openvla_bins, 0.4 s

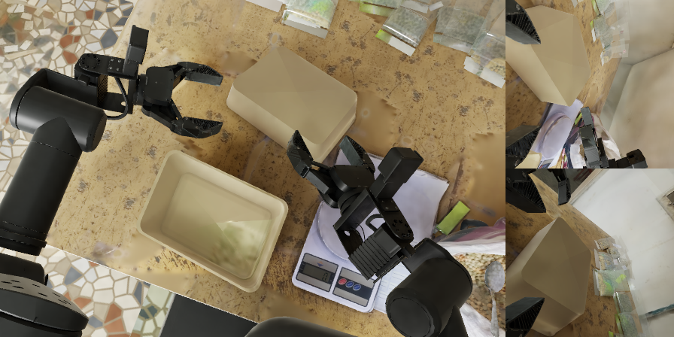R 119 -67 745, -30 -73 61, 87 4 49, 108. L -43 -119 764, 95 13 27, 3 86 -50, 106. Camera 845, 0 -25 -97

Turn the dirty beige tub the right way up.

128 128 128 128 127 129 255 134 108 133 122 128 120 250
